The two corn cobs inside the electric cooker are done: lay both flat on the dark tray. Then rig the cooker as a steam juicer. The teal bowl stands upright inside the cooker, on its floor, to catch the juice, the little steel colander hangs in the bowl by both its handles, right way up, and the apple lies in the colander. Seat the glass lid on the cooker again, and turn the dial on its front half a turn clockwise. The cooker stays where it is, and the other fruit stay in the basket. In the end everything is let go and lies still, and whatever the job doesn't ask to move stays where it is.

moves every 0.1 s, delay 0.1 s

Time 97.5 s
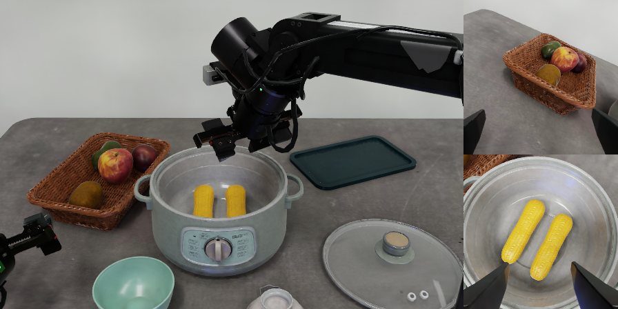C530 R503596409475585547588499548052 L420619393499523597592462510088

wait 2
R500508503499506498500
R500516506498511495500
R502524509497516492500
R503527512496519490500
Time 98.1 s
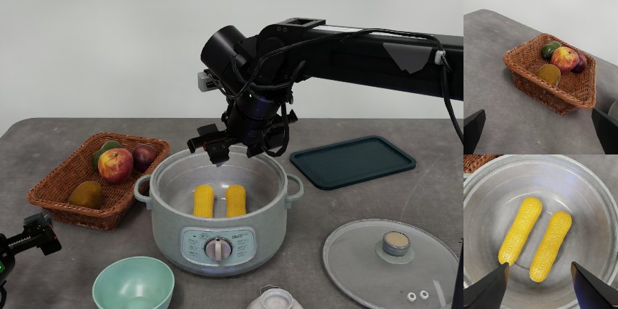C530 R502601411484587547592495539052 L420619393499523597592462510088

R504528512496521490500
R504528511496522490500
R505529511496522490500
R505530511497522489500
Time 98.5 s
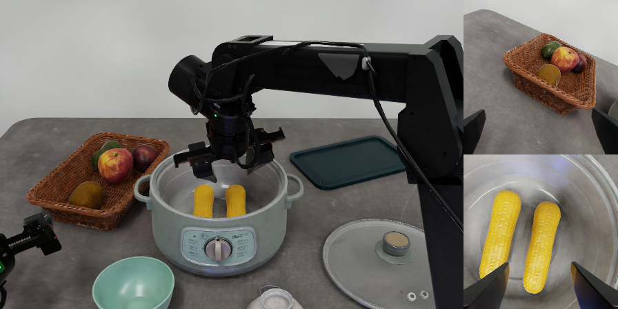C530 R501612415507590542598485516052 L420619393499523597592462510088

R507534508498515491500
R508536506499509494500
R506527506500506497500
R505521508502504499500
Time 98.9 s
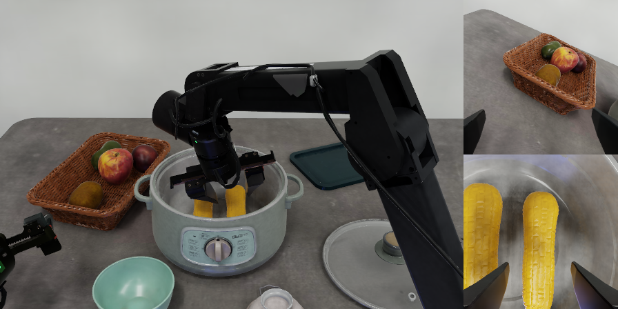C530 R502625418519591537597478504052 L420619393499523597592462510088

R506518507
R506518507
R506517508
R505511506501500498460
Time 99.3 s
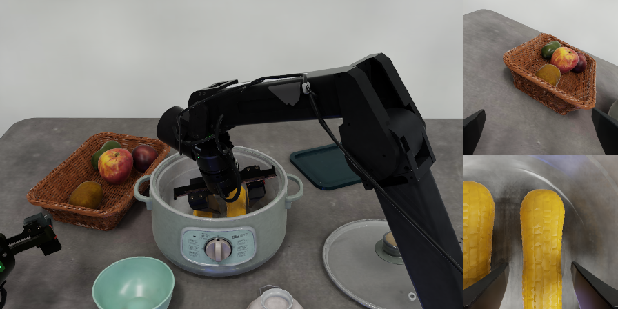C530 R503631420519590538598479502052 L420619393499523597592462510088

R504505503500500498460
R503502501500501498462
R503502501500501499466
R504502501500501499467
